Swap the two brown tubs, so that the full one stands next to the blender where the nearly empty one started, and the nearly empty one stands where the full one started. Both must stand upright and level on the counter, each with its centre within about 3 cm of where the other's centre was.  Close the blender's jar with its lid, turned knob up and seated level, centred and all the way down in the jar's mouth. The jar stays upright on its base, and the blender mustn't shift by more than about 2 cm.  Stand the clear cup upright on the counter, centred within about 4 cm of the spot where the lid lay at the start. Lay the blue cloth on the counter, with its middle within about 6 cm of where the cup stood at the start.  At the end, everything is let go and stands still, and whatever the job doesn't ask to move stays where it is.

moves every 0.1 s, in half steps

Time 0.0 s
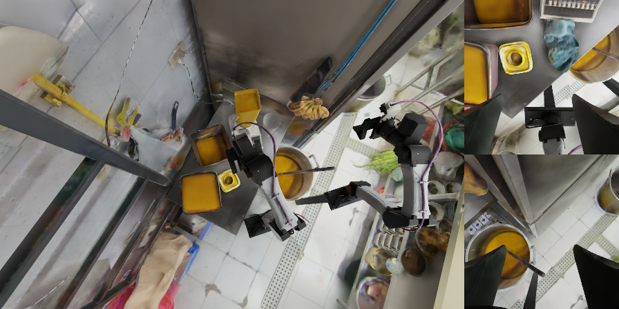C574 R642712347475555580595500530087 L511713304488589543595498531087

L496530499502498498489
L489558496503496495489
L492562491503496495494
L494560487507494495486
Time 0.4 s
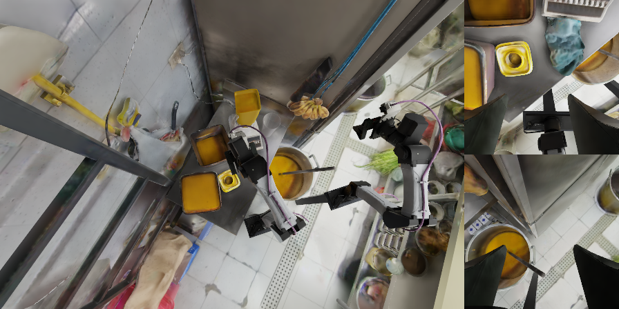C574 R642712347475555580595500530087 L509724304488590541594497533074

L494560489511494496486
L494568487509494492492
L498548490507498493500
L499550494509498492486
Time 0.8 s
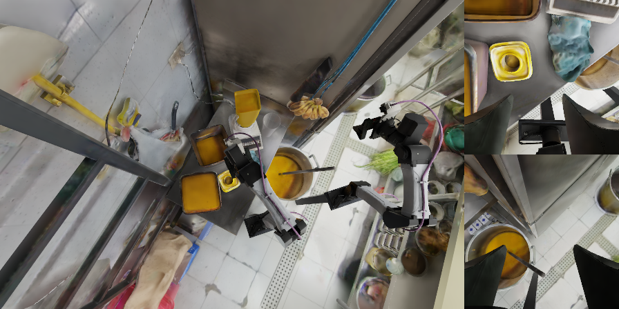C574 R642712347475555580595500530087 L507736303489590543593494537060

L495554497511498496486
L494568491511496494492
L497548492507498495500
L497550492507498495486
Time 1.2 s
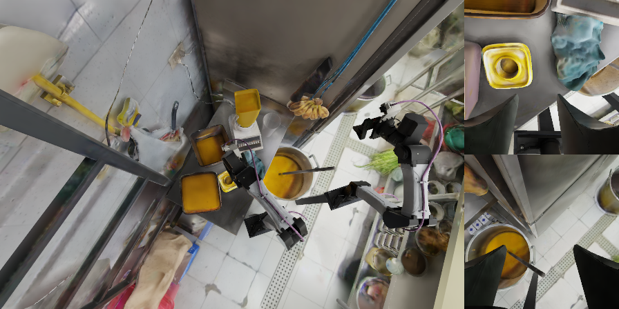C574 R642712347475555580595500530087 L506747301490589544591490540049

L494554499511498496486
L495562493509498494492
L497550492507498495500
L497538496508500497489
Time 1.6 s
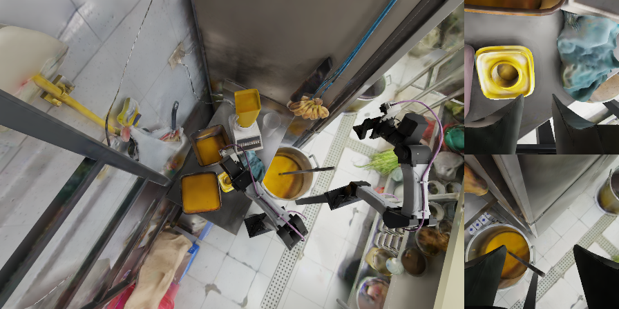C574 R642712347475555580595500530087 L504758301490588546589487543035

L498530500508500497489
L498528498508500497494
L498522500508500497500
L498520500506502497500
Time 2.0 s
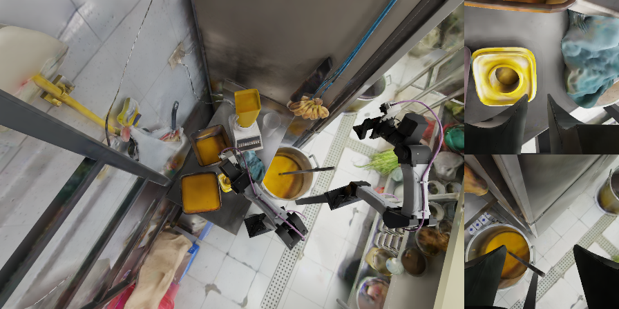C574 R642712347475555580595500530087 L503763300490587548588485544024

L500516502506502497500
L498518502
L500520500
L500520500
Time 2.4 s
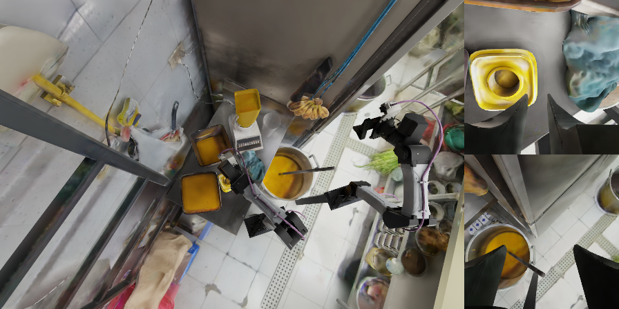C574 R642712347475555580595500530087 L503766300490587549588485545024

L500514500
L500508500
L500504502
hold
hold
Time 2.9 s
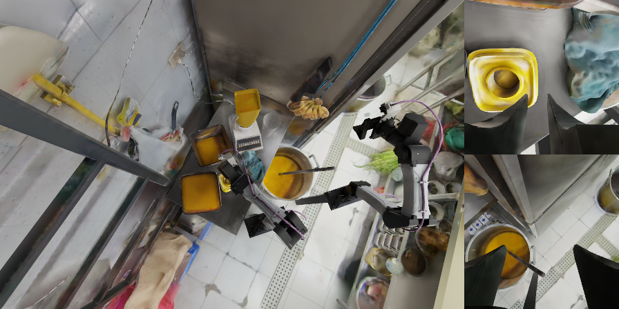C574 R642712347475555580595500530087 L503767300491587549588484544024

hold
hold
hold
hold
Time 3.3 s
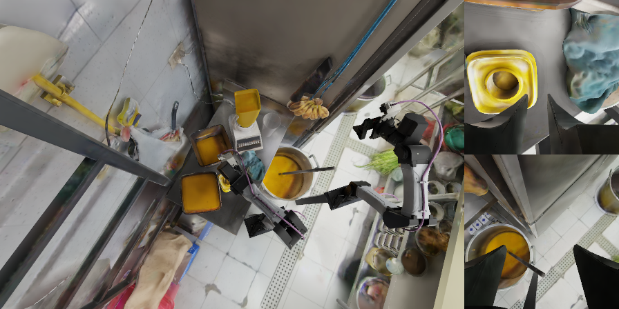C574 R642712347475555580595500530087 L503767300492586550589483543024

hold
hold
L494518501500496498495
L490532502500494498495
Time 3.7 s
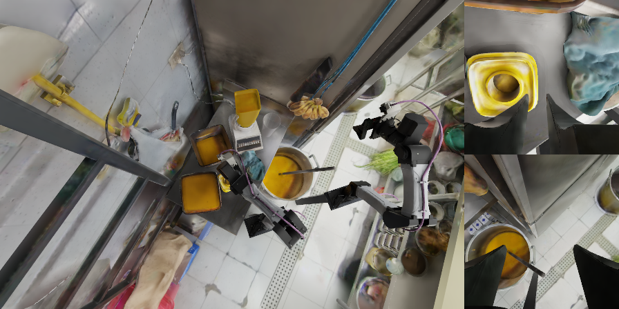C574 R642712347475555580595500530087 L502769301491586551589483543021

L493540497498494498500
L497534496497494496500
L498520498
L498516498
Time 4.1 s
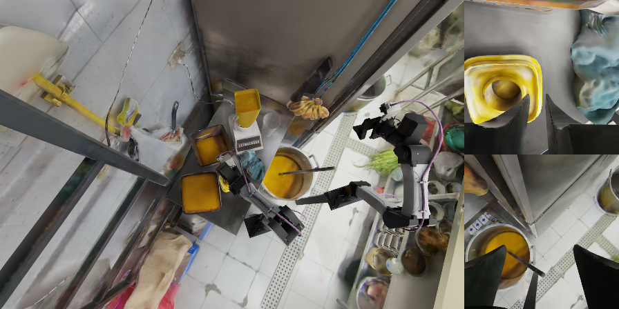C574 R642712347475555580595500530087 L501774301492586550588483544020

L500516498
L500516498
L500518498
L500518498
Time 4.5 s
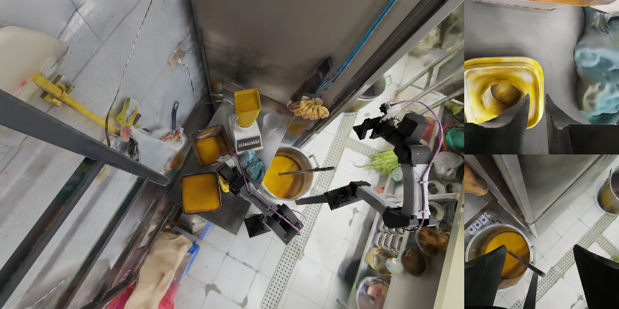C574 R642712347475555580595500530087 L501777301491586550588483544020

L502516498
L502510498
hold
hold
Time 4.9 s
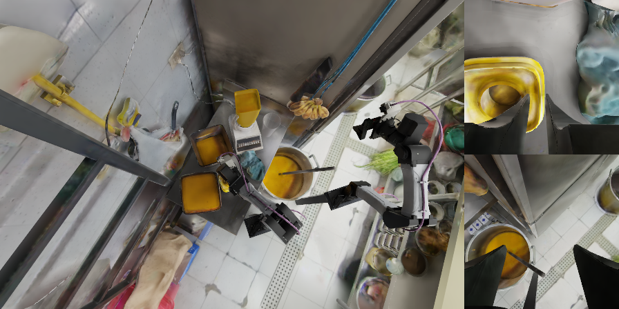C574 R642712347475555580595500530087 L501778300491586550588483544020

hold
L500500500500496500495
L500500500500496500495
L500500500500498500492
L500500498500498500494
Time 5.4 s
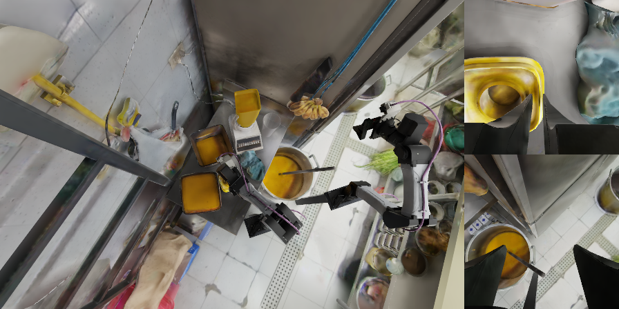C574 R642712347475555580595500530087 L501778301491586550587482545011

L498498498500500500495
L498498500500500500495
L498498500500500502495
hold
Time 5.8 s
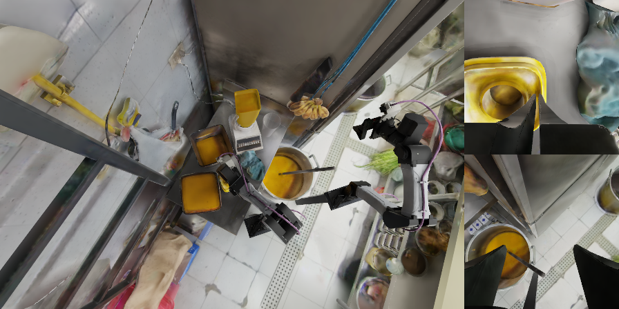C574 R642712347475555580595500530087 L501779300491586550587482546004

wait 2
R477494494496500509500 L520482511500500502506
R455490488491500516500 L543464523
R457486489493500516500 L540462521
R452472490494504521500 L539442515512498498500
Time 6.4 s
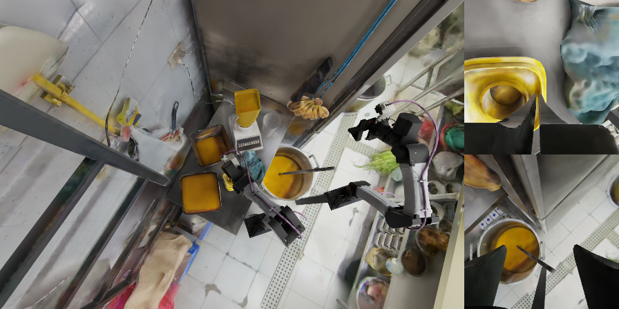C574 R636714345470559575595507532087 L507776301493587549587482546004

R441462488494506525500 L537428502519496495500
R439460489494506525500 L537424503525498493500
R439462487491508528500 L541418501532500488500
R434462485489508530500 L547420490533502480500
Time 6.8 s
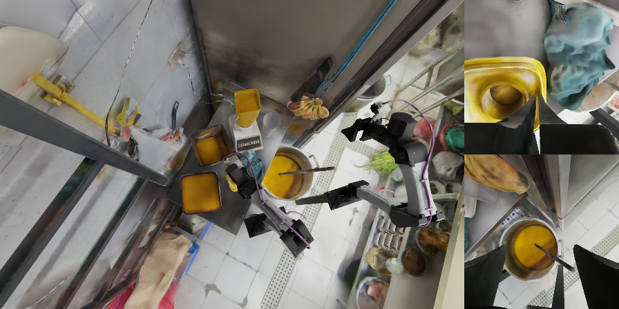C574 R627712343464559572593518532087 L511767300493583556586476546004

R443464488491508528500 L541430491531502480500
R439462487489508530500 L540424499537502481500
R432462484488508535500 L543416502540504476500
R443464488491508528500 L537428503533504480500
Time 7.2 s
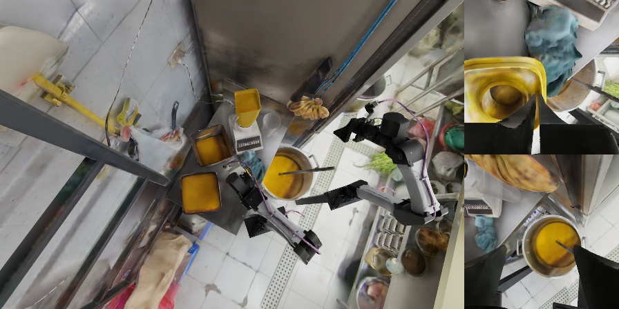C574 R615710339455560567589535529087 L517756297499572569581460543004

R441462488489508530495 L537420512537506479500
R431456488488508535495 L535406516543506478500
R444460492493506530500 L529414515538506485500
R439458491492508532500 L530402519540506485500
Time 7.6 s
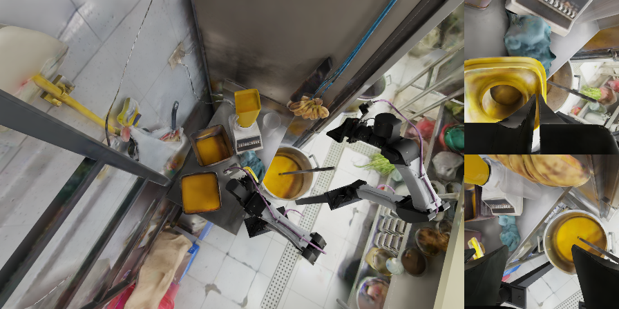C574 R606708336448559562584548524083 L521748297505561579576446537004

R431454488490508534500 L532394519543506480500
R444460492491506528500 L527408515536504483500
R440458493489506530500 L531402517540506483500
R431454490488506537500 L531392517543506480500
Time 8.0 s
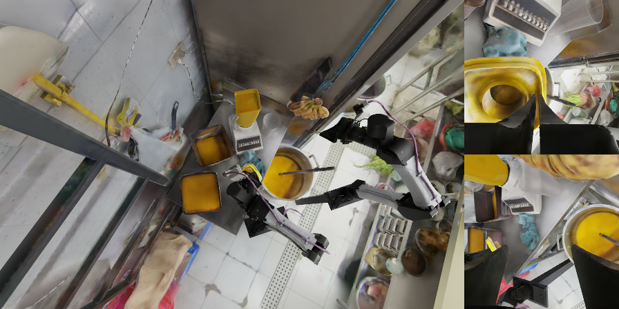C574 R596706334441556559577561519083 L523737299509547588570434528004

R441456490493506530500 L527408513536506483500
R441460486489506530500 L533404512537506479500
R430460486486506535500 L533396512541506478500
R446466491489506528500 L532416507531506480500
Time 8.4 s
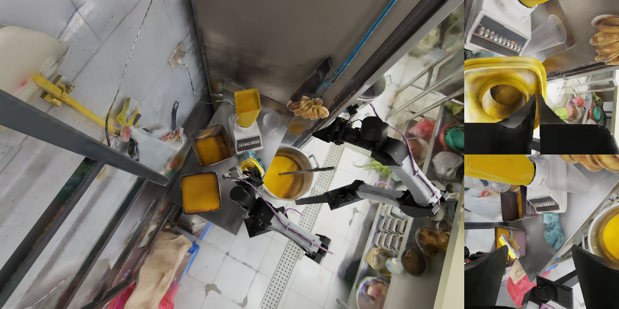C574 R585702331433550556567573515083 L525724302510528596567427515004

R443472490485506527500 L539424503529508470500
R433472488483506531500 L536422508531506468500
R443476490487504527500 L533440504523506469500
R441482486482506526500 L540438505522506464500
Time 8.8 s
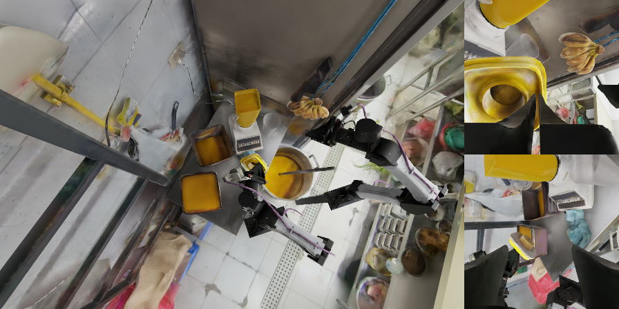C574 R576697329427543553555583510083 L527712303511509599562422501004

R432486486481506528500 L534430510526506465500
R443492488484504523500 L532446508518506466500
R443496490482506522495 L525446516517504460500
R433488488480506526495 L520436523524502463500
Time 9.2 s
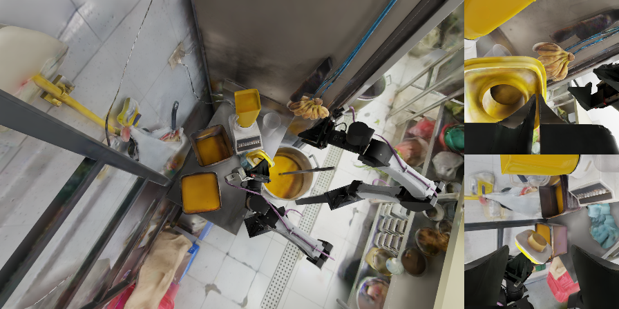C574 R565695326421536550543590504079 L532701305515492599555418485004

R441490488483504521500 L514442520521500468500
R445496489481506520500 L501450528516498465500
R448494491483506521500 L492452536517496469500
R445492489485504521500 L491452540517496472500
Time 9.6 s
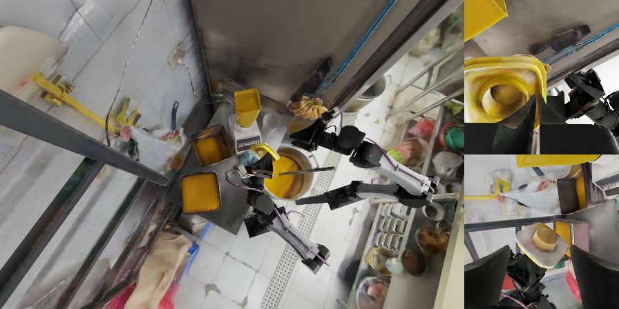C574 R556692324417530548532595497078 L534693309516479596545414474004

R458500493486504515500 L489460530514494477500
R465500496490504512500 L490462526513494481500
R471498497492504510500 L494460521514494485500
R473498497494504509500 L495462519514494489500
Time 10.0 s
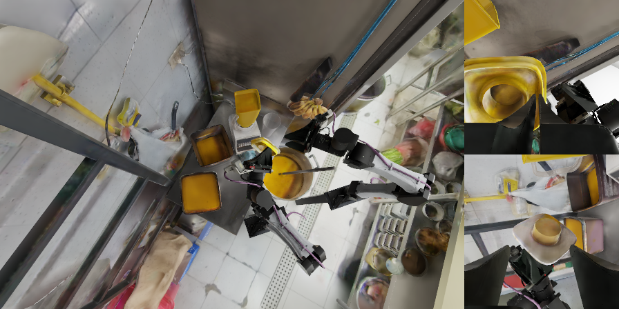C574 R551692322416527547526596492078 L533689314513473595537412470004

R475498496493504507500 L495462515513494492500
R479498498495504507500 L496464513513496494500
R480498500495502507500 L498464511511496494500
R480494500497502507500 L500462510511498496500
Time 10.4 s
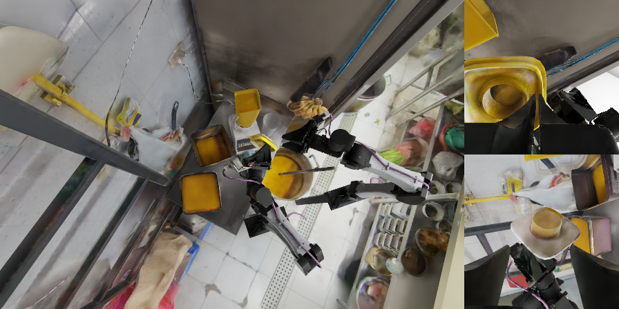C574 R548692322415525547522597489078 L532688316510470595534411468004

R479496498497502507500 L501458508513498496500
R483496497 L503462506512498498500
R489494498 L504464501508498501500
R494496501 L504466499509498503500
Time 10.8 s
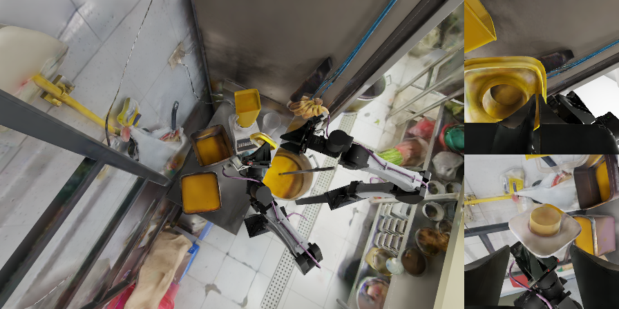C574 R546692321415524546521597487078 L531687318509468594532411467004

R494496501 L506466497509500503500
R494498499 L506468497509500503500
R494498499 L508468497509500503500
R494500501 L506472497507500503500
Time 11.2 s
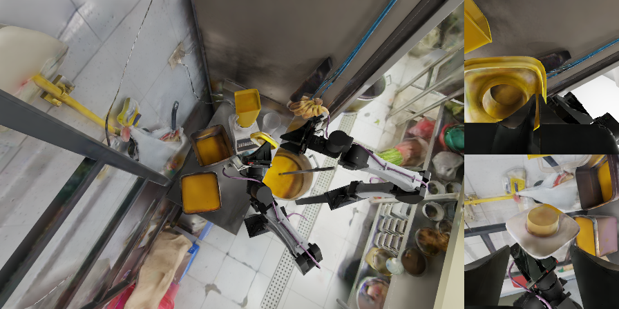C574 R546691321415523547520597488078 L532685318509466594532412465004

R496502503 L504482499
L502490500
hold
hold
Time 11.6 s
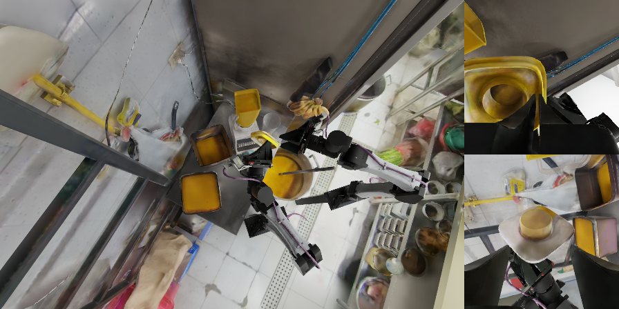C574 R546692322415523547520597488078 L532683317509464593533413464004

hold
R479498508498498502500
R462498515499496504500
R460496515496496503500
R465482510499496504494
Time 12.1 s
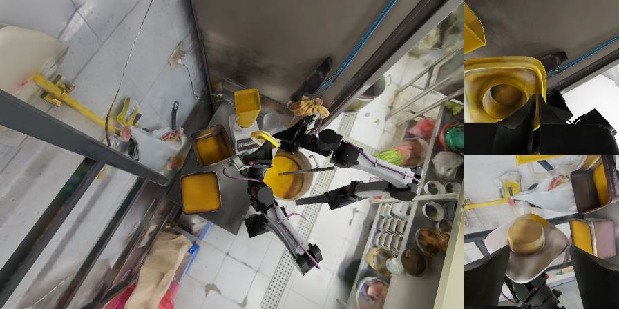C574 R540696324416526547522596486077 L532683317509464593533413464004

R471466507502496510494
R474466505502494510500
R482472501501494506500
R484474499501494506500
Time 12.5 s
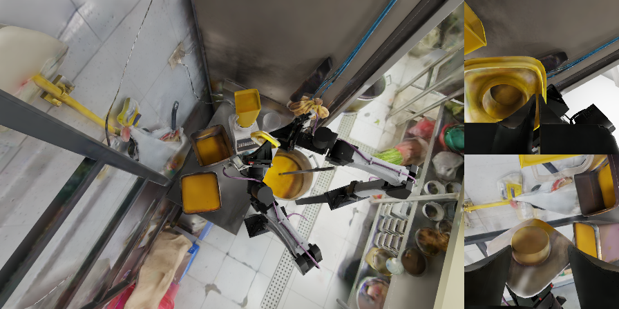C574 R536696326415525547520597486073 L532683318509464593533413464004

R484474501501496506500
R482476501501496506500
R480476502501496506500
R480478500501496506500
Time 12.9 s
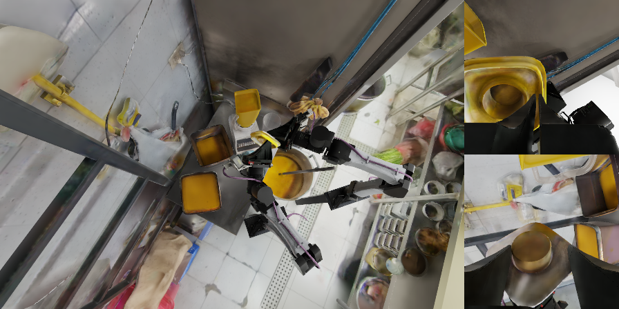C574 R534696327415525547520597485073 L532683318509465593533413464004

R483478497501494506500
R489476496503494506500
R493476495503494504500
R495476495503496504500
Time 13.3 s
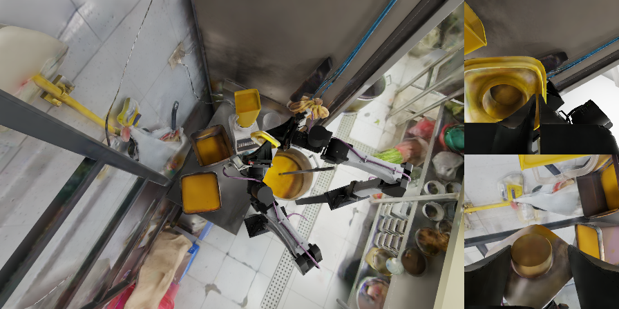C574 R533696328415524547520597485073 L532683318509465593533413464004

R495476495503496504500
R497474492503496504500
R499480492501496504500
R499490494500496502460
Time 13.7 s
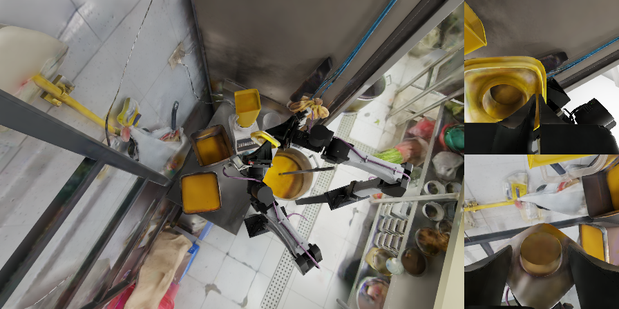C574 R532693328414522547518597486064 L532683318509465593533413464004

R499498496500496500460
R500498498500498500460
R500496498500498500460
R500498498500498500460
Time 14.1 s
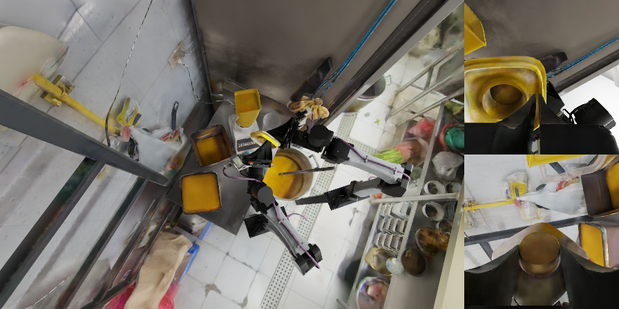C574 R532693327414523546518597486052 L532683318509464593533413464004

R500498498500498500460
hold
hold
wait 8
L500504500500500500519
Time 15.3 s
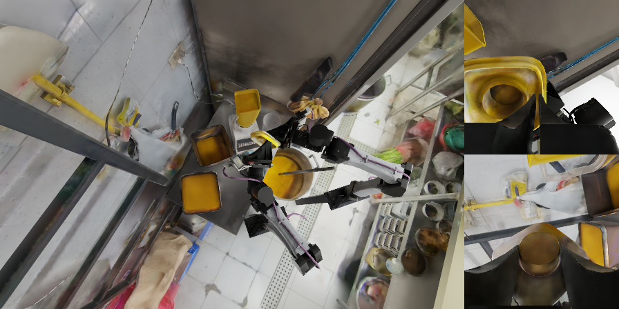C574 R532693327414523546519597486052 L532683317509464593533413463007

L500504500500500500519
L498504500498500500512
R500494500 L497508505
R500494500 L497508505
R500494500 L496508503
R500494500 L482508477
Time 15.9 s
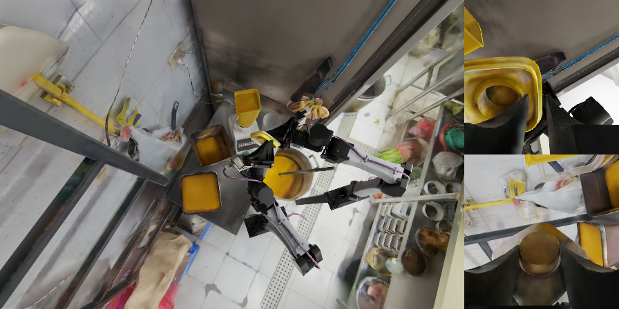C574 R532694327414523545519597486052 L532682317509463593534414463022

R500494500 L469510451496500501500
L473510450
R503502506 L477530451485506507500
R503502506 L471552454474510515500
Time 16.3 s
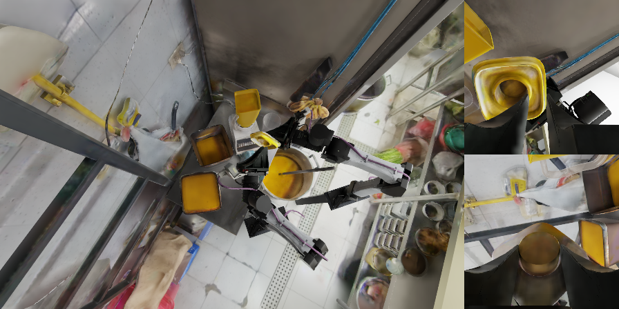C574 R532693327413523544518597486052 L525683309508467594540415466022

R503502506 L478548467476510512500
R502474512511502496490 L485550474475512517500
R503444518521502490490 L481554475471510519500
R501440518523502492490 L480542477477506520500
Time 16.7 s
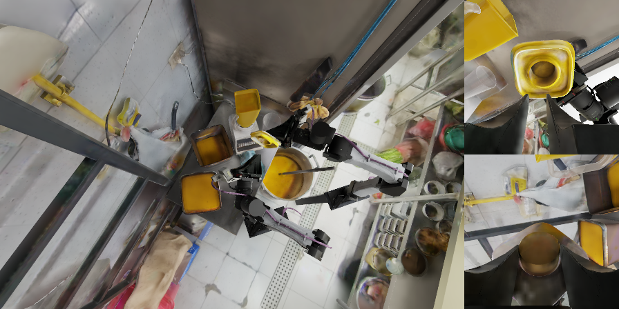C574 R532687327413523544521597491052 L520692305513481597544413477022

R503434526529502491490 L484534477479508528506
R504440534532504484490 L479532475478506534506
R500452535532504484490 L480526477482504538500
R503454540538504483490 L475528474485506551500
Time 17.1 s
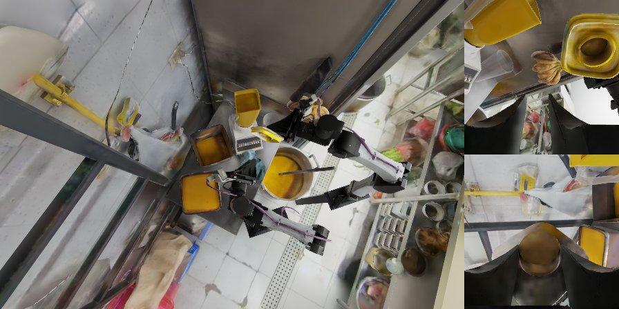C574 R531676327413520544524597503052 L517698303516496599545412489028

R506460548543504478490 L468534471482508558500
R506468554549504477490 L458538471484510578500
R506476556551504477490 L450542470484512592500
R508488554550506473490 L443552467479514597505
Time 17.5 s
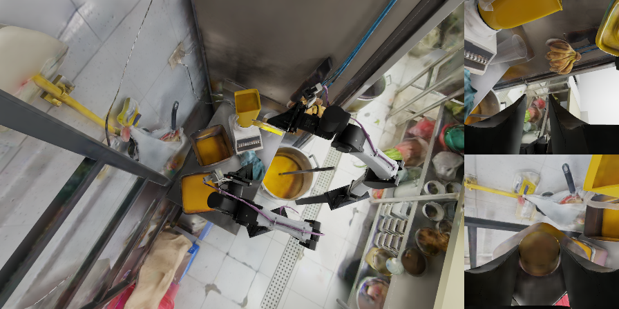C574 R531667331413517547532592525052 L514704299520511597546411501028

R508494554550506473490 L434560463474514602505
R506500554552506472490 L428570460468516603505
R508504555552506472490 L423576457465518602500
R508508557552506470490 L422576459464518596500
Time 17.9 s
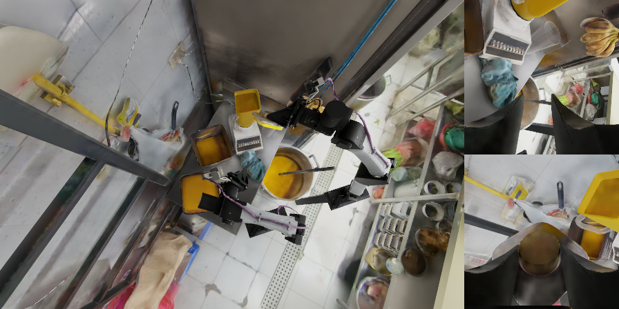C574 R531663336415513550541577549052 L507713294519534592575434509034

R508512557550506471490 L430570462463514580500
R508514555550504471490 L438564460462508562500
R508518555550504471490 L440564460461504552500
R508522554550504471490 L440564460460502548505
